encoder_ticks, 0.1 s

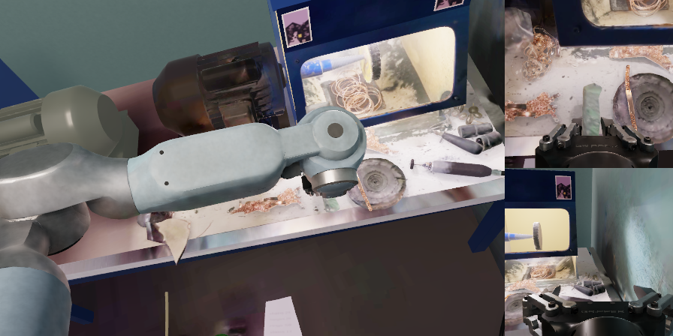R joints -96 77 32 129 9 -15 -2, 422 -204 182, 95 15 -27, 16 -99 2, 104. L joints -5 -55 57 -97 -137 6 -78, 490 119 45, 27 8 -96, 28 -96 0, 28. Camera 122 37 740, 48 30 -82, 22 -95 -22
950,2929,2417,3515,2155,1881,2021,104,1986,1426,2696,944,488,2120,1162,28

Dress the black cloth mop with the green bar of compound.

950,2929,2417,3515,2155,1881,2021,104,1983,1432,2716,916,538,2130,1172,0
